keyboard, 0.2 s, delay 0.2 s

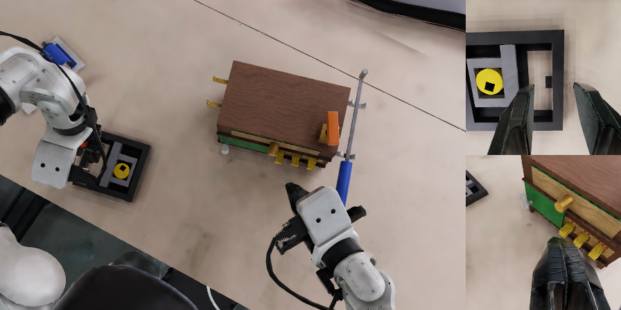R 80 719 91, -44 49 75, 86 0 51, 0. L -224 803 159, -7 96 -26, -96 1 29, 31. Camera 832, 0 98 19, 100 0 0

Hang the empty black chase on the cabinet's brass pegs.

L> f4 s1 x1
